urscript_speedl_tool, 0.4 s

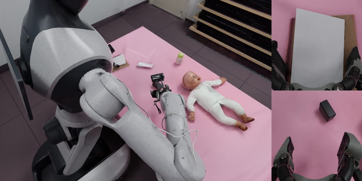R 139 758 553, -13 62 78, 97 -8 23, 90. L -165 873 933, 68 53 51, 55 10 -83, 120. Camera 900, 0 81 59, 100 0 0

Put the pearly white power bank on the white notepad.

speedl(in_tool([-0.064, 0.063, -0.117, -0.14, -0.09, 0.23]), a=5) # right
rq_move(65) # right
speedl(in_tool([0.024, 0.002, -0.011, 0.00, 0.00, 0.00]), a=5) # left
rq_move(0) # left
